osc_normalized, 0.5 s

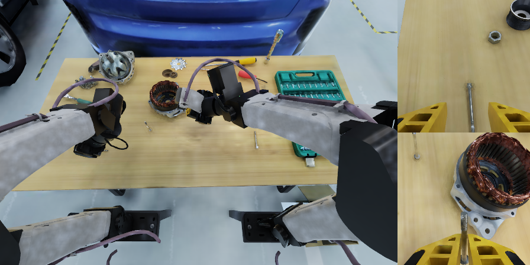R 354 40 97, 32 67 -66, 94 -16 30, 4. L 231 363 87, 2 74 -67, 100 -7 -4, 35. Camera 59 5 557, 41 0 -91, 1 -100 0

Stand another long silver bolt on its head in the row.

[-0.085, 0.293, 0.019, 0.482, 0.001, -0.289, 1.00, -0.005, 0.003, -0.225, 0.008, 0.001, 0.012, 0.27]
